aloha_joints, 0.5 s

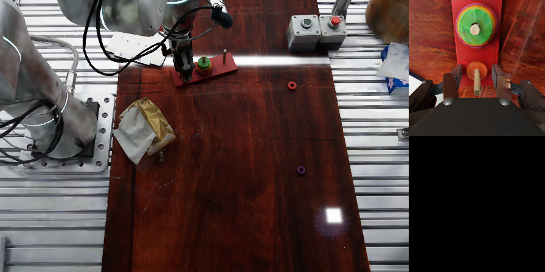R joints 5 -22 24 153 -51 79 60, 297 174 25, 0 0 -100, 31 -95 0, 44. Camera 360 -353 847, -1 38 -93, 100 0 0
[0.087, -0.379, 0.412, 2.670, -0.892, 1.377, 1.054, 0.47]

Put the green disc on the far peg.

[-0.076, -0.290, 0.703, 2.617, -0.572, 1.218, 0.847, 0.47]
